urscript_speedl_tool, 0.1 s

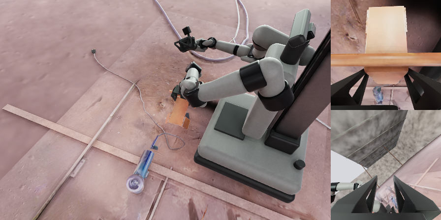R 70 771 1089, -73 -50 -46, -67 66 35, 39. L 96 996 837, -1 100 -5, 93 -1 -36, 80. Camera 1145, 0 79 62, 100 0 0

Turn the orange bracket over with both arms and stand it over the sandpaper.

speedl(in_tool([0.000, 0.000, 0.000, 0.00, 0.00, 0.00]), a=5) # right
rq_move(142) # right
speedl(in_tool([0.000, 0.000, 0.000, 0.00, 0.00, 0.00]), a=5) # left
rq_move(147) # left
